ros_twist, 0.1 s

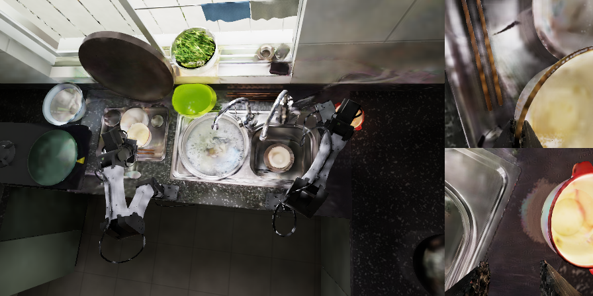R 321 -445 149, 38 -7 -92, 39 -89 22, 35. L 188 395 144, 37 23 -90, 93 -17 33, 6. Camera -6 -211 1155, 20 19 -96, 9 -98 -17

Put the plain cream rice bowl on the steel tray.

right_twist: {linear: {x: 0.080, y: -0.064, z: -0.148}, angular: {x: 0.03, y: 0.04, z: -0.18}}
right_gripper: {position: 0.036}
left_twist: {linear: {x: 0.013, y: 0.179, z: -0.053}, angular: {x: -0.11, y: 0.14, z: 1.22}}
left_gripper: {position: 0.000}
